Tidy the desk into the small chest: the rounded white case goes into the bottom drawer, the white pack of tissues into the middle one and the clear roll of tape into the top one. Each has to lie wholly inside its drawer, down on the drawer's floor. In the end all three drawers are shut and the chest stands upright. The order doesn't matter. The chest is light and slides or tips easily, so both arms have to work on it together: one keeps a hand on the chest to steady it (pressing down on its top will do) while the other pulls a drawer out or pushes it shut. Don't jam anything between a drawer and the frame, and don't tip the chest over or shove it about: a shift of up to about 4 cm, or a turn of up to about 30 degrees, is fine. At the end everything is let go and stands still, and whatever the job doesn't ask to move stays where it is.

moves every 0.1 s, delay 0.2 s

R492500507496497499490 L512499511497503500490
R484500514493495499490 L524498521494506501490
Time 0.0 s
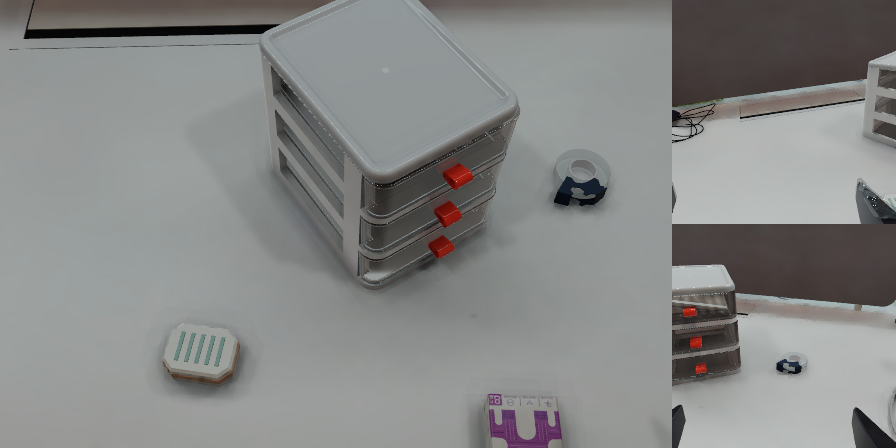C557 R563611297477506597597497523088 L430606296518499598598506482087

R471495526489491498473 L537491533493510502478
R463490535487488496478 L544484542493511502483
R455490543484485494473 L550485547492513503473
R452493545482484493483 L552486547491513504481
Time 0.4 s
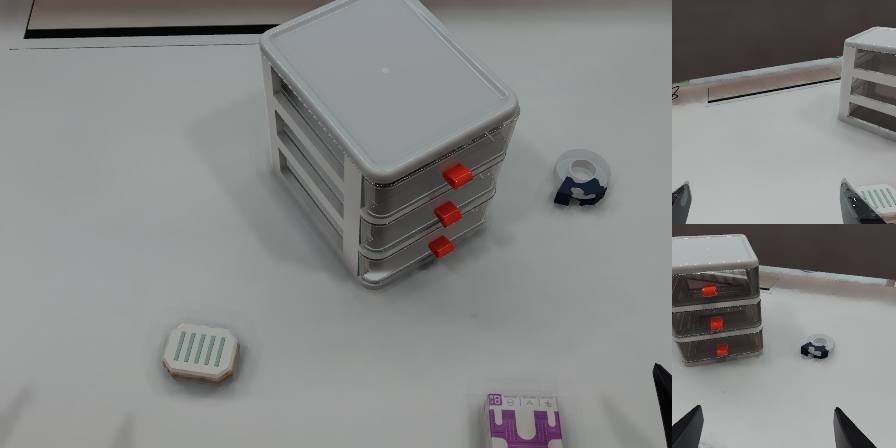C557 R552613305466526590594499535058 L443609307530515594595504469063

R454498540483485493490 L553490547489514505474
R459502534484486492500 L554494546488515505483
R473506524490492495500 L553498544487515506480
R484508516496496497500 L553498544487515507488
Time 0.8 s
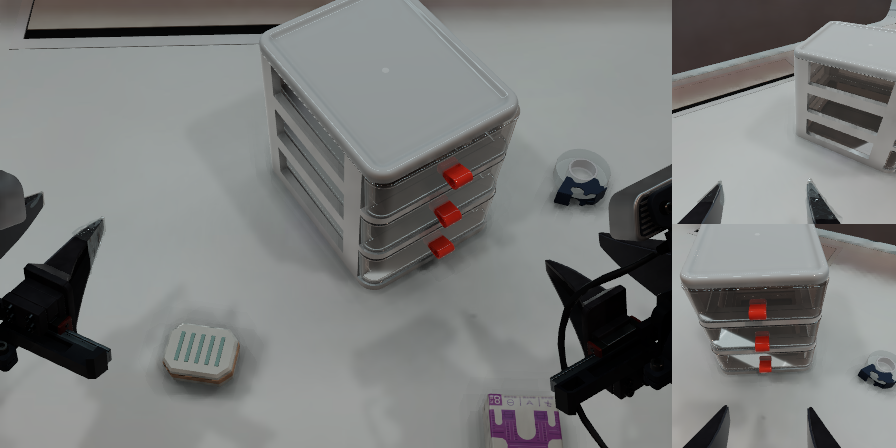C557 R534611321454548574585501553041 L463605327544530585588502453029

R493506508 L552497545487516509489
R497498505 L550498544487516509494
R499494503 L547499542487515510500
R500495502 L545499541487515510500
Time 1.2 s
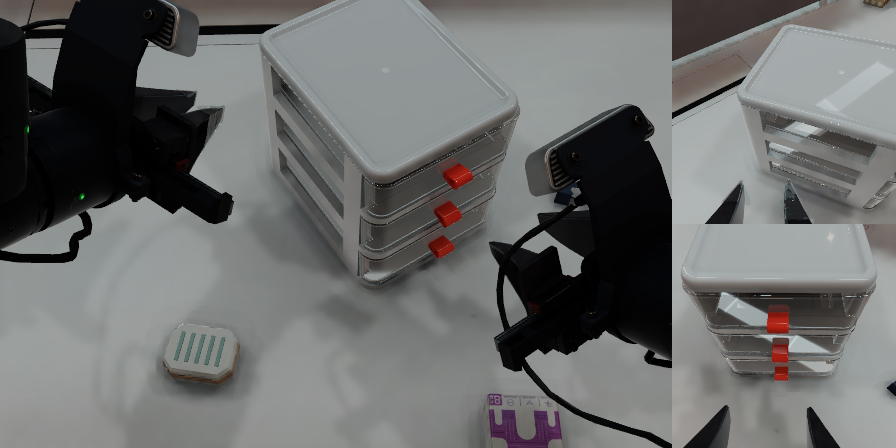C557 R530615324452554570583501556041 L480603345554545571580501440015

R500496502 L536501531489513509500
R500497502 L527503521491511507500
R500497501 L516513509494507505500
R500498501 L507521501497504502500
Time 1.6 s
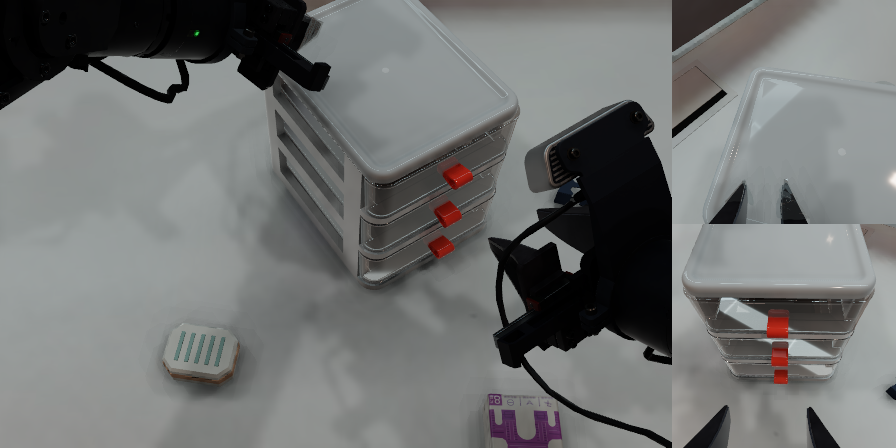C557 R530614325452553570583501556041 L497603364558561554568500427013

L503522498
L502517499
L502515500
L500520498
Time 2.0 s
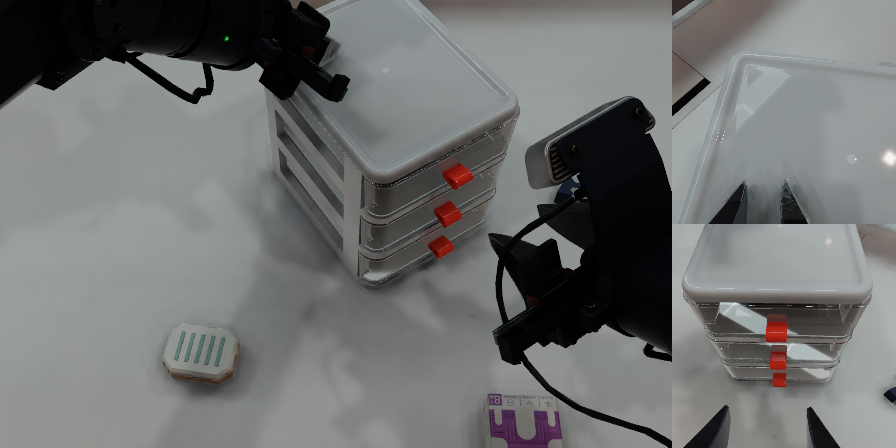C557 R530614325452552571583500556041 L498610365558563551566499425013

L498519496497501502500
L497518495495500503500
L496518494495500504500
L496518494494500504500
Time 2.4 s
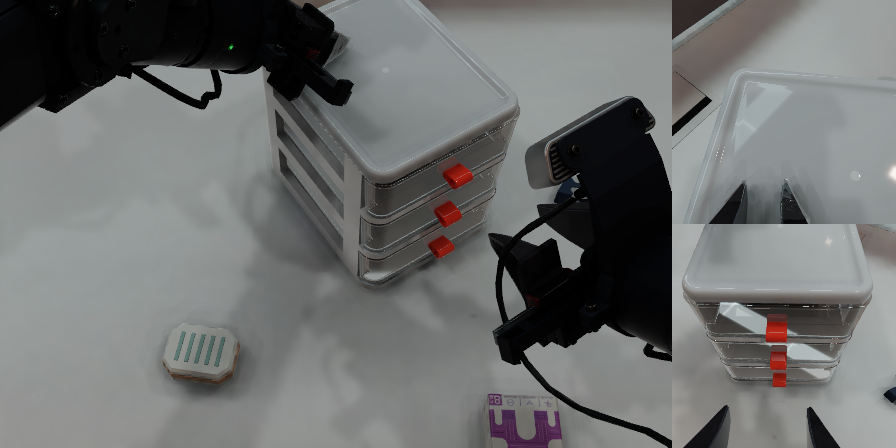C557 R530614325452552571583500556041 L500610366561558553565501424013

L496518494494500504500
L496518494494500504500
L496517494495500504500
L496517494495500504500
R495505509 L496517494495500503500
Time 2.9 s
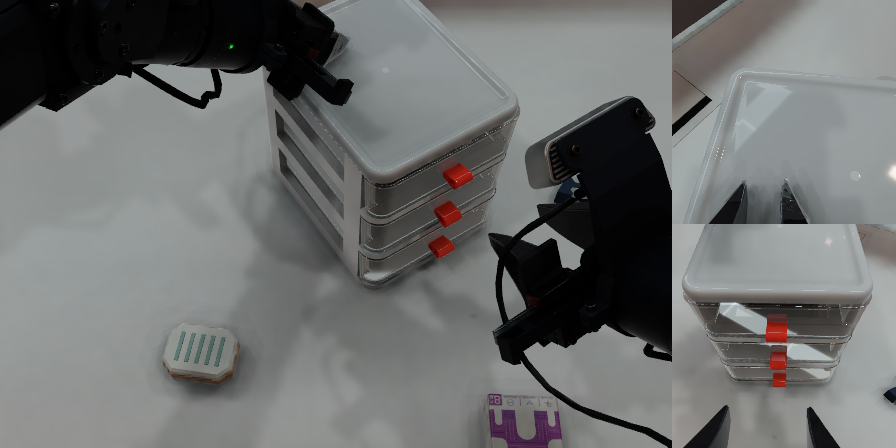C557 R530614325452552571583500556041 L500610366561559553565501424013

R489510518 L496517494495500503500
R484513527 L496517494495500503500
R481513532 L496517494494500504500
R484508527 L496517494494500504500
R488503519 L496517493495500504500
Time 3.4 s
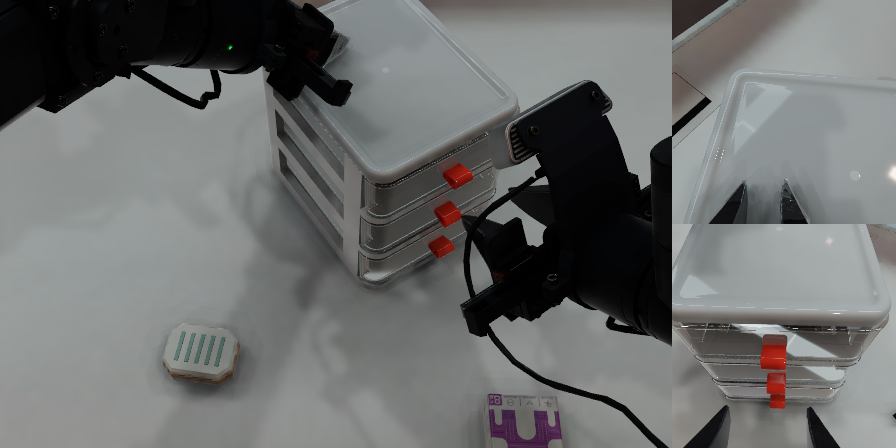C557 R525617333452553570583500556040 L500610366561558553565501424013

R494500509 L496517493495500503500
R498501503 L496517494495500504500
R500502500499501501460 L496517494494500504500
R500502500499501501460 L496517493494500504500
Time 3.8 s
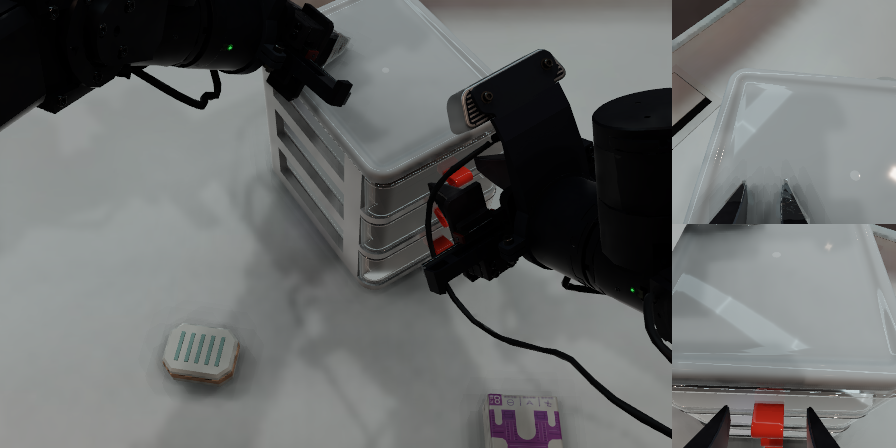C557 R521618339452552571583499556040 L500610366561558553565501424013

R500502499499501501475 L496517493494500504500
R500502499499501501486 L496517494495500503500
R500502499499500501486 L496517494495500503500
R500502499499500500486 L496517494494499504500
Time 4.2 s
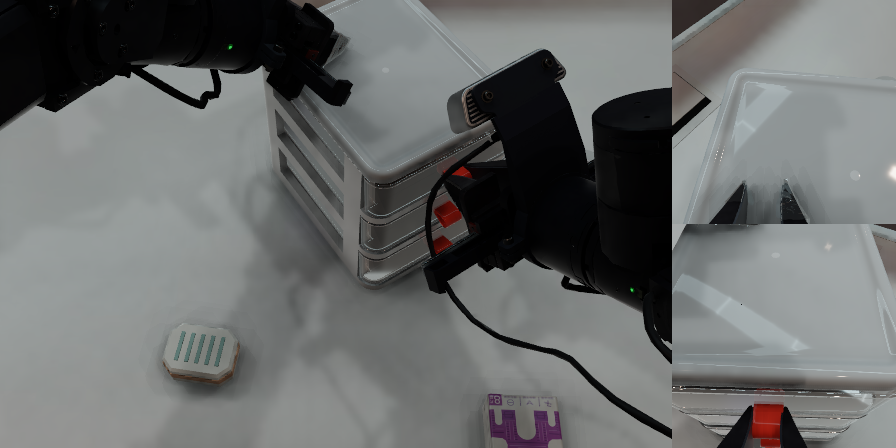C557 R521618339453552571583499556015 L500610366561558553565501424013

R506502489 L496517494494499504500
R513502479 L496517494494499504500
R520502466 L496517494495500504500
R522502460 L496517494494500504500
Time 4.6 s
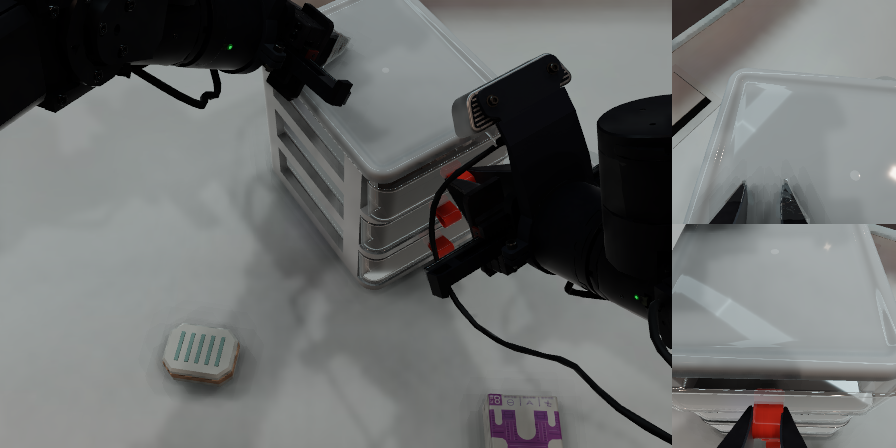C557 R523618337453552572583500555015 L500610366561558553565501424013

R523502458 L496517494494500504500
R523501459 L496517493495499503500
R520501464 L496517493495499503500
R516501470 L496517494494499504500
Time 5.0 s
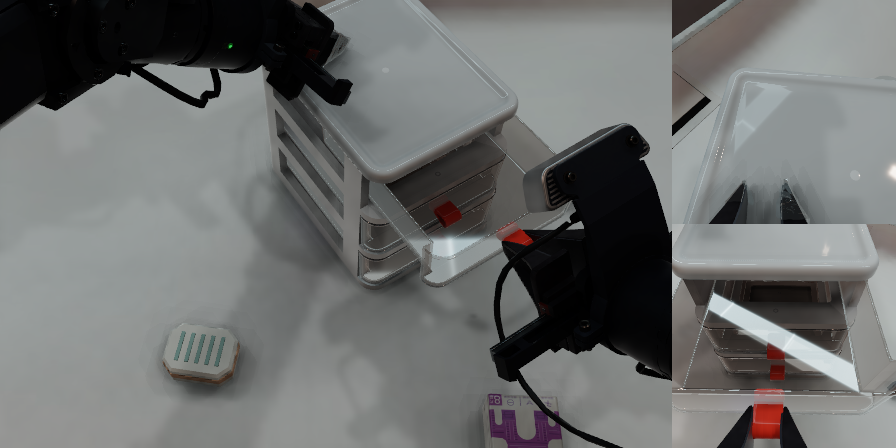C557 R533618321453552572584500555015 L500610366562558553565501424013

R508501483 L496517494494500504500
R502501494 L496517494494500504500
R499501498499499500522 L496517494494500503500
R499501498499499500522 L496517494495499504500
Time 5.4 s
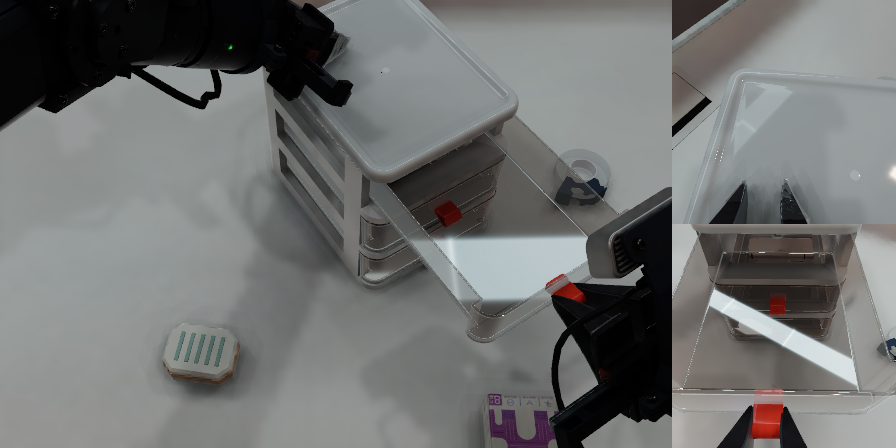C557 R538618314453552572584500555015 L500610366561558553565501424013

R499500498500499500517 L496517494495499504500
L496517494494500504500
L496517494494500504500
L496517494494500503500
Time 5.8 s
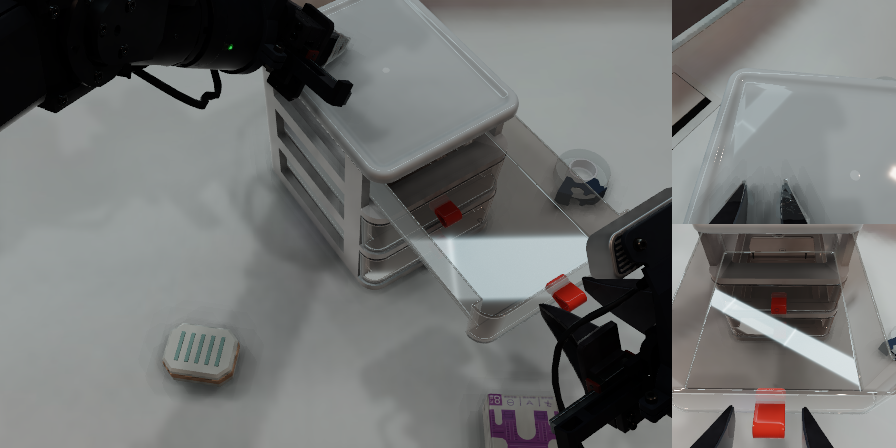C557 R537618314452552571583501555036 L500610366561558553565501424013

L496517494495500503500
L496517494495499504500
L496517494495499504500
L496517494495499504500
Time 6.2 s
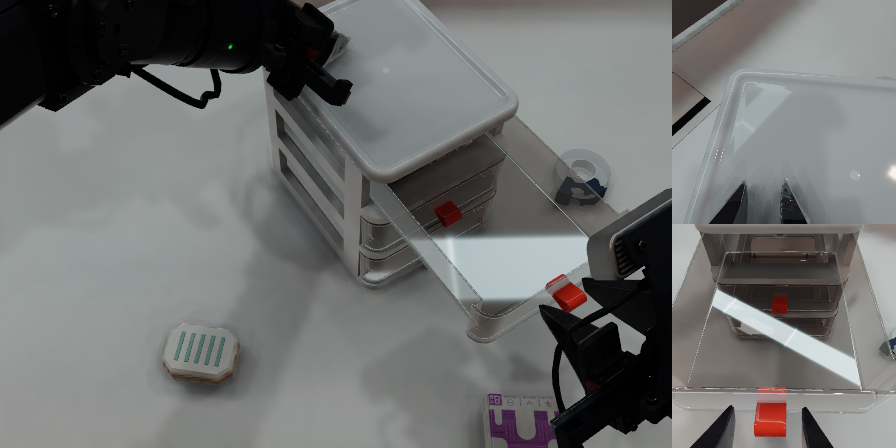C557 R537618314452552571583501555036 L500610366562558553565501424013

L496517494495499504500
L496517494494499504500
L496517494494499504500
L496517494494499504500
L496517494495500504500
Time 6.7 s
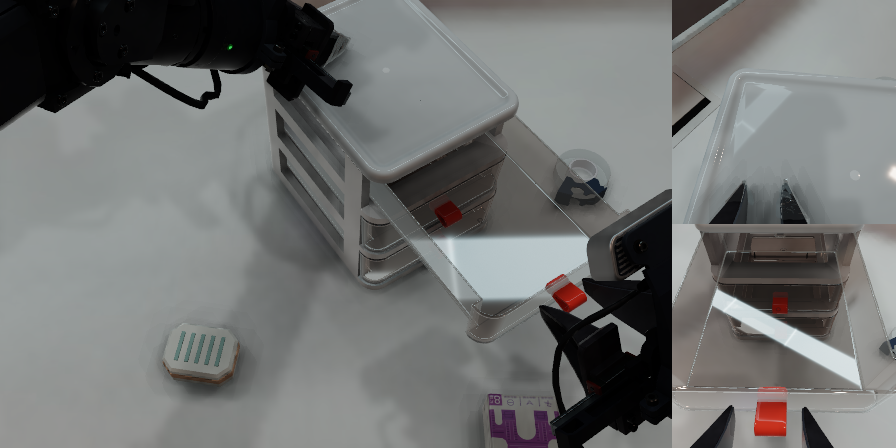C557 R537618314452552571583501555036 L500610366562558553565501424013

L496517494495499504500
R505494493 L496517494494499504500
R509487485 L496517494494499504500
R511471477499500500507 L496517494494500503500
R512458473498500499507 L496517494495500503500
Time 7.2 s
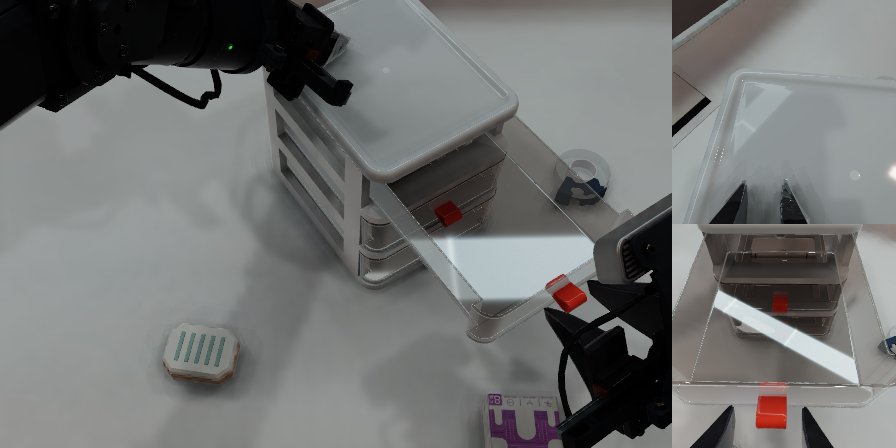C557 R539616312452551571583500555036 L500610366561558553565501424013

R518457499493507497513 L496517494495500503500
R523465526487514494510 L496517494495499504500
R527481549483519493512 L496517494494499504500
R527489557482521493507 L496517494494499504500
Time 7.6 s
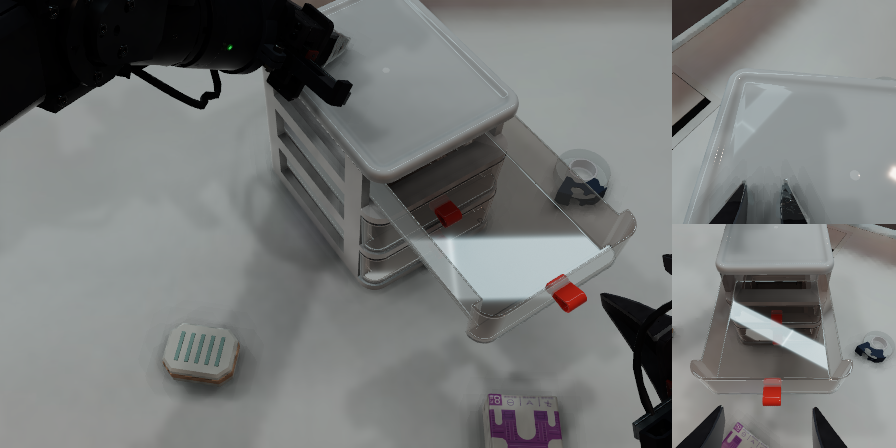C557 R544600309457554572586500552049 L500610366562558553565501424013

R527494561481522494510 L496517494494499504500
R527494562481523495507 L496517494494499504500
R526497562480524497511 L496517494494500504500
R526501560479524498507 L496517494495500503500
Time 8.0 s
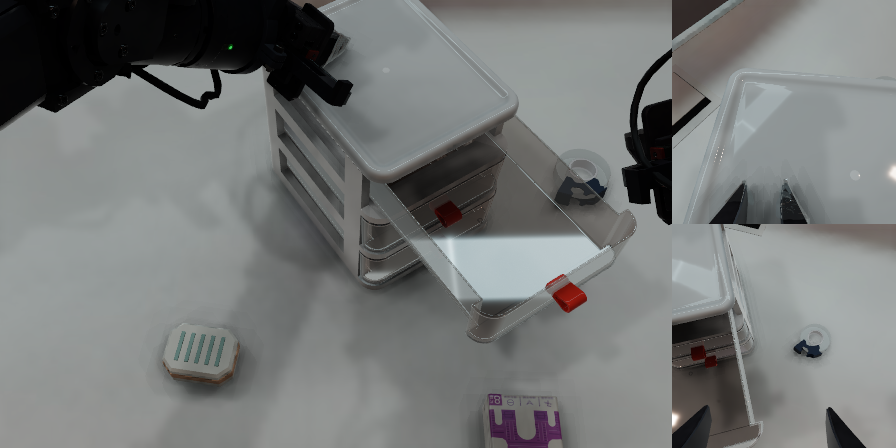C557 R552594333480573566596500528062 L500610366561558553565501424013

R519525550476527500508 L496517493495500503500
R513546539473529501505 L496517494495499504500
R502565517475526503500 L496517494494499504500
R494574497478523503500 L496517494494499504500
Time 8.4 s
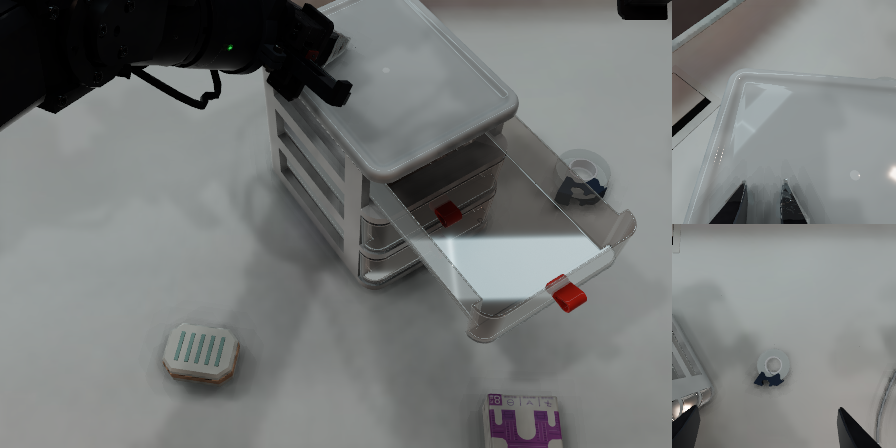C557 R559599363502589545600501493075 L500610366562558553565501424013

R490562496485519503500 L496517494494500504500
R489557500488517503500 L496517494494500503500
R495543499493512502500 L496517494495500503500
R498530498497507501500 L496517494495499504500
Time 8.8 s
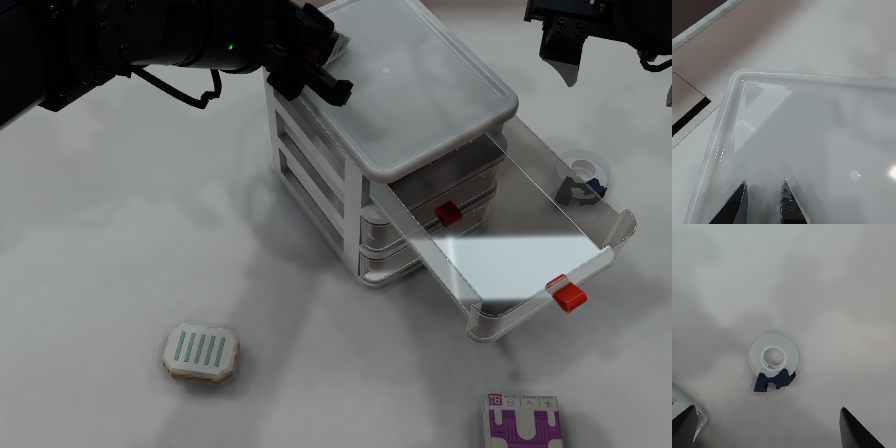C557 R556626362507598520595499469075 L500610366561558553565501424013

R499511501501503501500 L496517494494499504500
R499496503503501500500 L496518494494499504500
R500492501 L496517494494499504500
R501494500 L496517494494499504500
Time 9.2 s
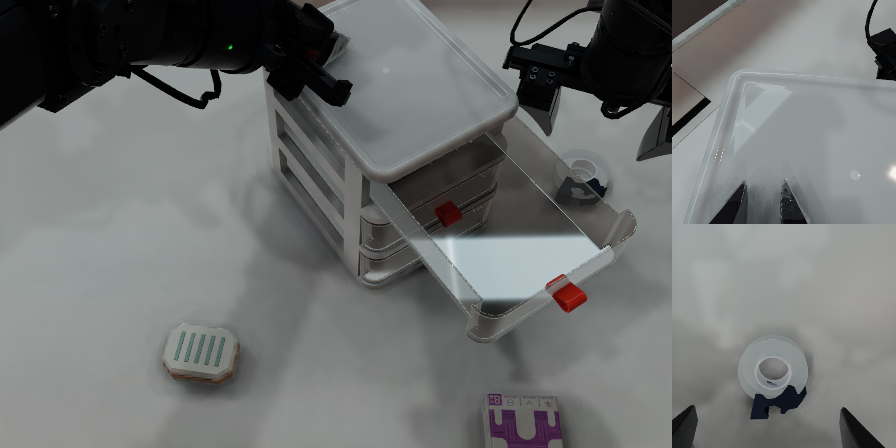C557 R555635362507599516593499465075 L500610366561558553565501424013

R501495499 L496517494495499504500
R501496499 L496517494495500503500
R501497498 L496517494494500503500
R501498499 L496517494494500504500
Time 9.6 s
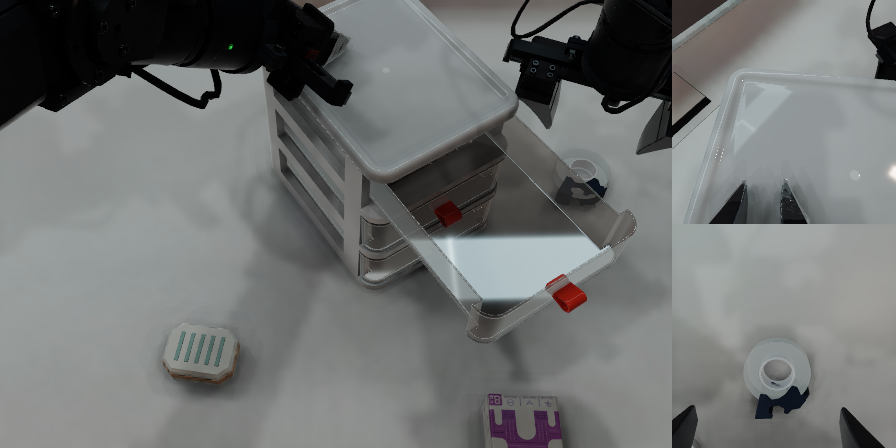C557 R555634362507598517593500464075 L500610366561558553565501424013

L496517494494499504500
L496517494495499504500
L496517494495499503500
R501510499500503500500 L496517494495499503500
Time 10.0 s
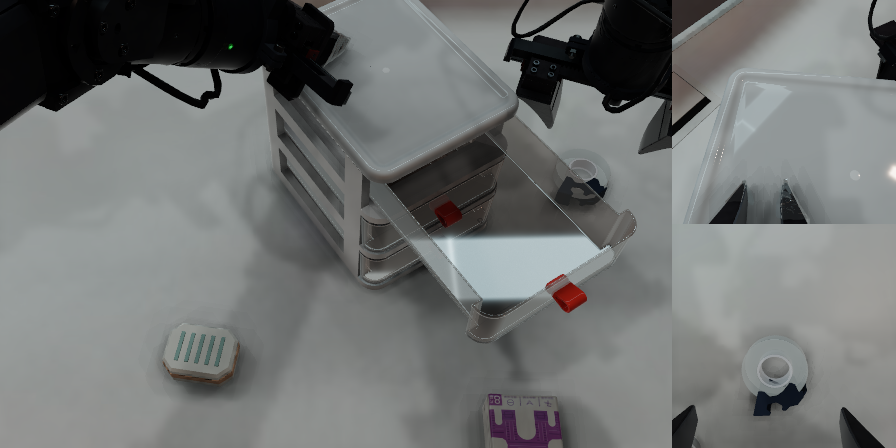C557 R555634361507598517593499464075 L500610366561559553565501424013

R501521499500505500500 L496517494494500504500
R502530502500505500500 L496517494494500504500
R501533504501504501500 L496517494494500504500
R501526505 L496517494495500504500
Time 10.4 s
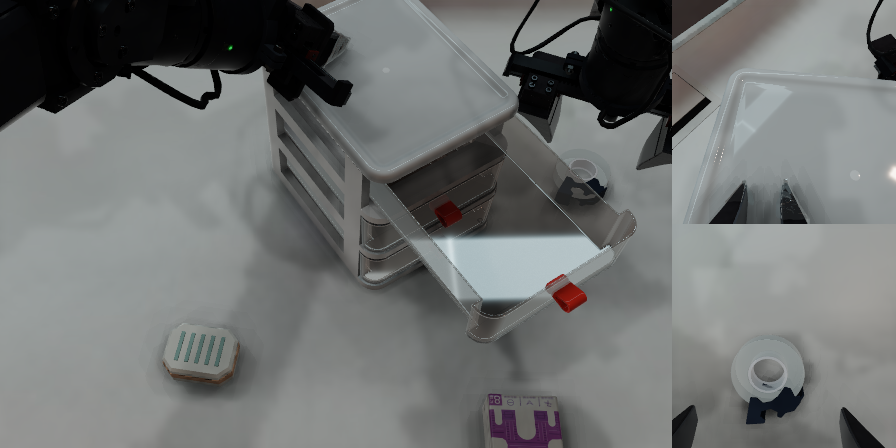C557 R556640360509599514592498460075 L500610366561558553565501424013

R501519505 L496517494495500503500
R501509505502500500460 L496517494495499503500
R501506502501500500460 L496517494494499504500
R501504501500500500460 L496517494494499504500
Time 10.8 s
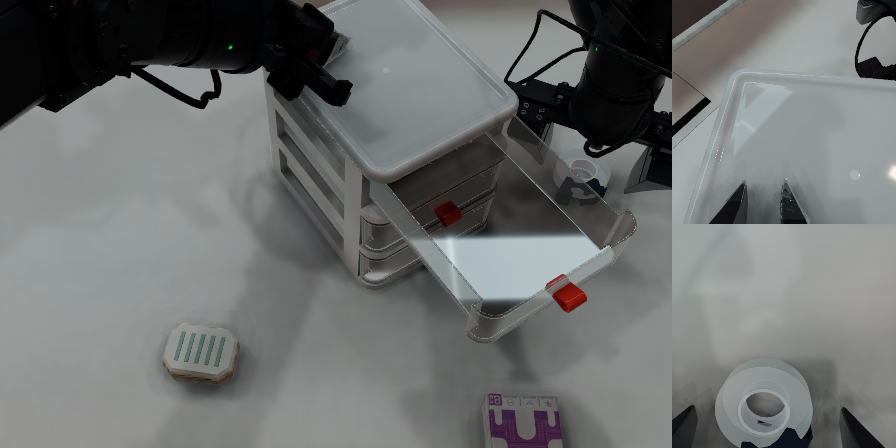C557 R556647361508598516591499458062 L500610366562558553565501424013

R501502501500500500460 L496517494494499504500
R501503501500500500460 L496517494494500504500
R501503501500500500460 L496517494494500504500
R500502501 L496517494495500503500
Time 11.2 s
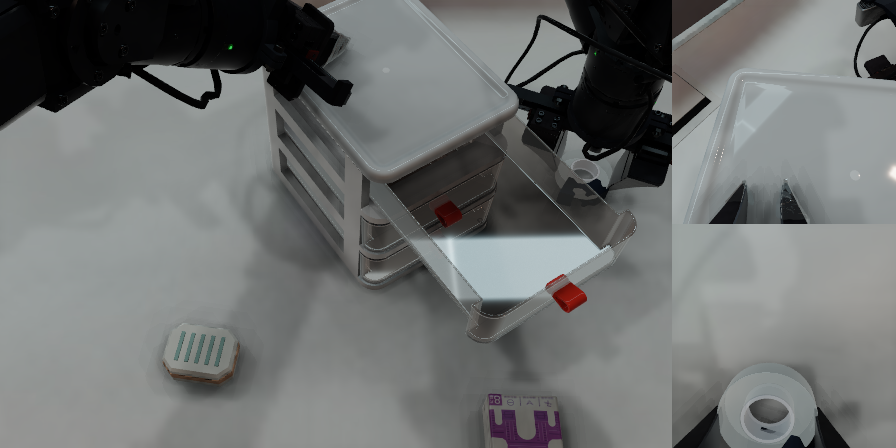C557 R556648361508598516591499458048 L500610366561559553565501424013

R500502500 L496517494495499503500
R500502499 L496517494495499503500
R500502499 L496517494494499504500
L496517494494499504500
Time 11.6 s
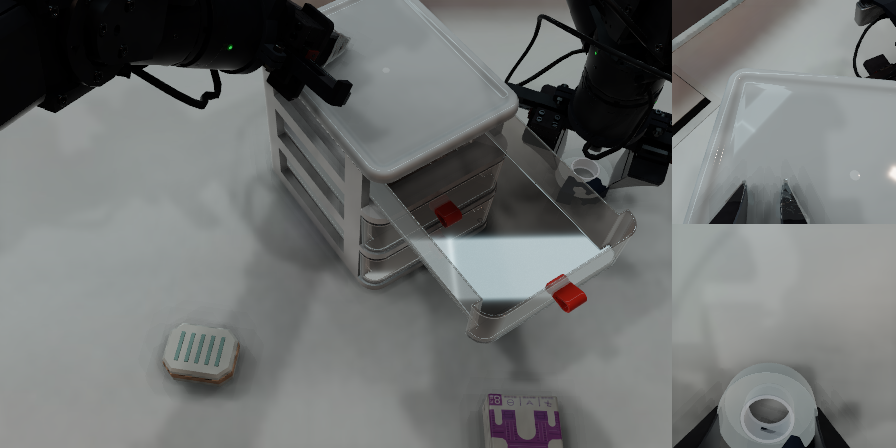C557 R556648362508598517591499458048 L500610366562558553565501424013

L496517494494499504500
L496517494494500504500
L496517494494500504500
L496517493495500503500
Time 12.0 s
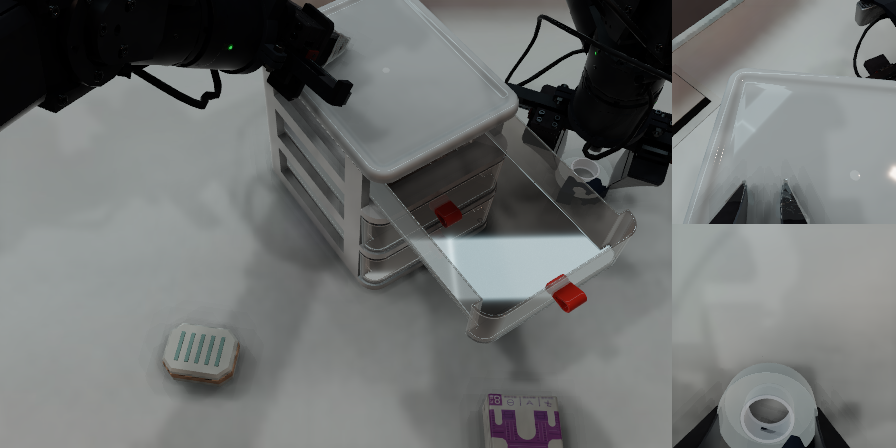C557 R556648362508598517591499458048 L500610366561559553565501424013

L496517494495500503500
L496517494495499504500
L496517494494499504500
L496517494494499504500
